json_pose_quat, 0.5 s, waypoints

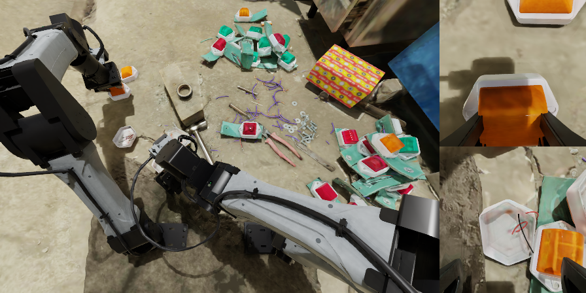R 189 135 81, 34 60 -72, 79 -60 -13, 75. L 485 378 65, 30 8 -95, 34 -94 3, 38. Camera 62 -2 563, 37 0 -93, 1 -100 1
{"right": {"position": [0.189, 0.135, 0.081], "rotation": [0.216, -0.841, -0.392, -0.303], "gripper": 0.075}, "left": {"position": [0.485, 0.378, 0.065], "rotation": [0.013, -0.972, -0.174, -0.158], "gripper": 0.038}}

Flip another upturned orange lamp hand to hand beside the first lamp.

{"right": {"position": [0.181, 0.133, 0.073], "rotation": [0.211, -0.845, -0.397, -0.290], "gripper": 0.074}, "left": {"position": [0.492, 0.382, 0.055], "rotation": [0.025, -0.972, -0.170, -0.160], "gripper": 0.000}}
